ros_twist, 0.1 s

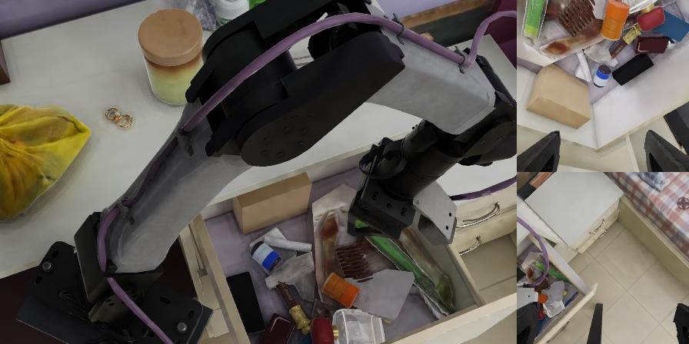R 283 -275 316, 48 0 -88, -1 -100 -1, 90. L 235 4 12, -15 28 -95, -99 -3 14, 57. Camera -116 5 716, 44 18 -88, 40 -92 1

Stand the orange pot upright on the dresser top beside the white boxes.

right_twist: {linear: {x: 0.000, y: 0.000, z: 0.000}, angular: {x: 0.00, y: 0.00, z: 0.00}}
right_gripper: {position: 0.090}
left_twist: {linear: {x: -0.042, y: -0.023, z: -0.135}, angular: {x: 0.02, y: 0.06, z: -0.26}}
left_gripper: {position: 0.058}
